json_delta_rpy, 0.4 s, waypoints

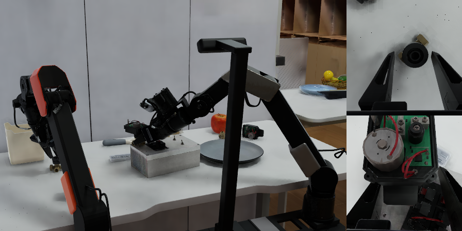R 340 96 92, 73 42 -54, 50 -86 0, 62. L 416 359 46, 17 -31 -94, -87 -50 1, 46. Camera -902 494 528, 89 -36 -26, -38 -93 0

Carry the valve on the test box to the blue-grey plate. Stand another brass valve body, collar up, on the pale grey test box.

{"right": {"position": {"x": 10.1, "y": 6.5, "z": -5.5}, "rotation": {"roll": 0.5, "pitch": -0.4, "yaw": -0.1}, "grip": 0.67}, "left": {"position": {"x": -0.4, "y": -4.0, "z": -1.1}, "rotation": {"roll": 0.4, "pitch": -0.1, "yaw": -0.5}, "grip": 0.39}}
